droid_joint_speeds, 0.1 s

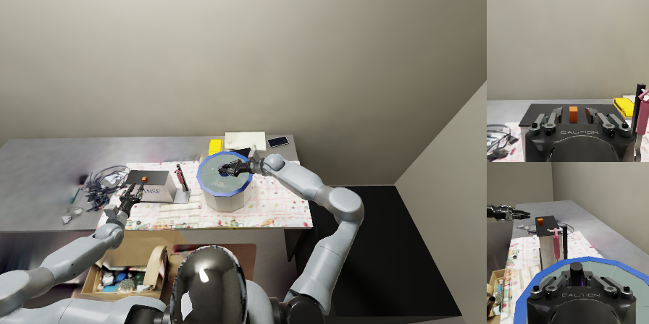R joints -139 -53 97 75 87 -5 -35, 651 32 266, 32 85 -43, 94 -35 1, 20. L joints 89 17 -25 -104 -101 -28 -9, 603 439 240, 98 -9 -20, -9 -100 0, 39. Camera -51 -62 1164, 64 -2 -77, -5 -100 -2

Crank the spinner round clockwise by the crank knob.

[0.00, 0.01, 0.00, 0.01, 0.00, 0.00, -0.01, 1.00, 0.00, 0.00, 0.00, 0.00, 0.00, 0.00, 0.00, 0.60]
